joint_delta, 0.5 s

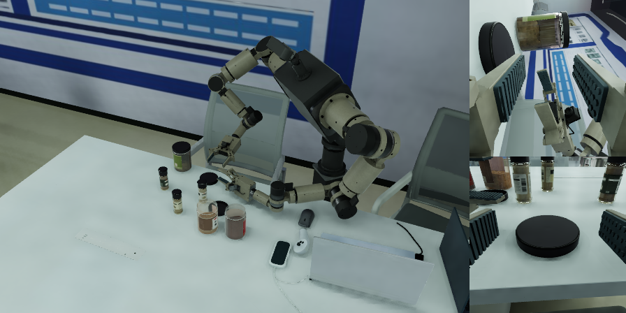R joints -1 81 118 97 127 89 133, 412 -121 53, 74 65 -17, 66 -75 0, 75. L joints 34 101 95 67 98 53 7, 421 -11 70, 46 -89 1, -10 -4 99, 40. Camera 927 1531 1276, -29 -77 -56, -94 35 0

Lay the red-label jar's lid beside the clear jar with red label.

R500500500500500500500501 L514504505504506489450501
